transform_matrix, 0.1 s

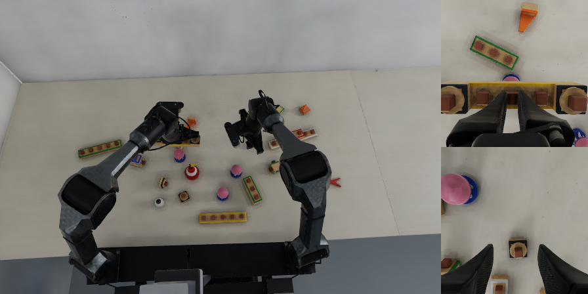R 386 -168 83, 1 8 -100, 95 31 4, 51. L 371 75 148, 21 -2 -98, -9 -100 0, 13. Camera -40 -48 1013, 40 -3 -92, -5 -100 1
right matrix: -0.312 0.950 0.013 0.386 0.947 0.310 0.085 -0.168 0.077 0.039 -0.996 0.083; gripper: 0.051
left matrix: 0.973 -0.092 0.212 0.371 -0.091 -0.996 -0.015 0.075 0.212 -0.004 -0.977 0.148; gripper: 0.013

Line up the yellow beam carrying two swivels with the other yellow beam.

right matrix: -0.357 0.934 -0.015 0.404 0.932 0.357 0.059 -0.195 0.061 0.008 -0.998 0.065; gripper: 0.052
left matrix: 0.974 -0.048 0.222 0.302 -0.051 -0.999 0.011 0.064 0.221 -0.022 -0.975 0.151; gripper: 0.000
